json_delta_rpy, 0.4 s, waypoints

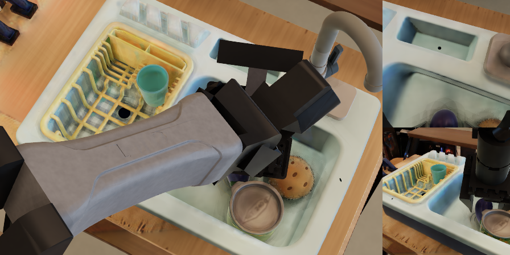R 327 -131 42, 45 17 -88, 32 -95 -1, 56. Camera 55 -202 791, 35 18 -92, 46 -89 0

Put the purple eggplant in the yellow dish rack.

{"arm": {"position": {"x": 0.6, "y": -0.3, "z": 0.6}, "rotation": {"roll": -0.1, "pitch": -0.1, "yaw": 0.0}, "grip": 0.32}}
